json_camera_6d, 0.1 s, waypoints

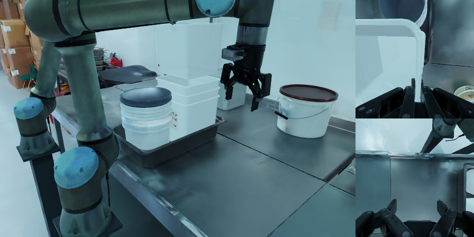R 181 -41 733, -5 90 43, -64 -36 68, 87. L -21 -431 1240, 30 86 42, -64 -14 76, 10. Camera 611, 0 -92 -38
{"right": {"position": [0.181, -0.041, 0.733], "rotation": [-0.771, 0.242, -0.589, -0.635, -0.359, 0.684], "gripper": 0.087}, "left": {"position": [-0.021, -0.431, 1.240], "rotation": [-0.707, 0.492, -0.507, -0.640, -0.142, 0.755], "gripper": 0.010}}

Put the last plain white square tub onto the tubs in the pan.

{"right": {"position": [0.181, -0.041, 0.732], "rotation": [-0.772, 0.239, -0.589, -0.634, -0.363, 0.683], "gripper": 0.087}, "left": {"position": [-0.021, -0.412, 1.247], "rotation": [-0.711, 0.492, -0.502, -0.635, -0.143, 0.760], "gripper": 0.000}}
